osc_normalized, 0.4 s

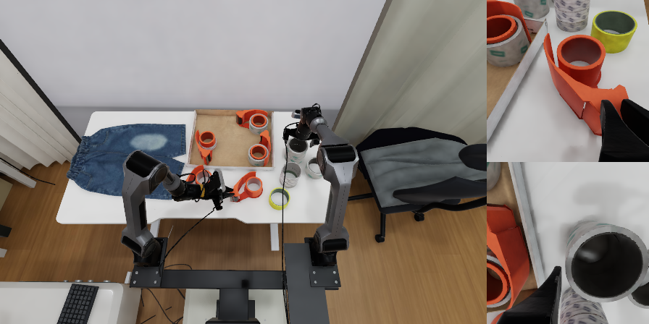R 444 -272 127, 11 -2 -99, -18 -98 0, 99. L 224 24 87, 20 -79 -57, -97 -24 0, 12. Camera -163 -19 1061, 48 -1 -88, 0 -100 1

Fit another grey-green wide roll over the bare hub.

[0.000, 0.001, -0.086, 0.000, 0.000, 0.000, -1.00, 0.000, 0.000, 0.000, 0.000, 0.000, 0.000, 0.76]
